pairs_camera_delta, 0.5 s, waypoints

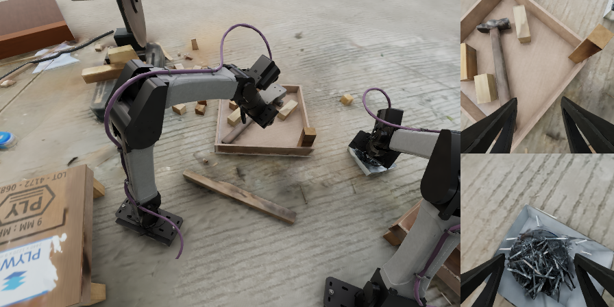R 515 -7 811, 38 13 92, 73 57 -38, 89. L 114 -121 737, 40 20 89, 64 63 -43, 55. Camera 701, 1 -57 -82

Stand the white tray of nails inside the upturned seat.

R: position x=+1 y=+7 z=+12 rotation rx=+0.2 ry=+0.0 rz=+0.0 grip=-1 | L: rotation rx=-0.1 ry=+0.0 rz=+0.0 grip=+1
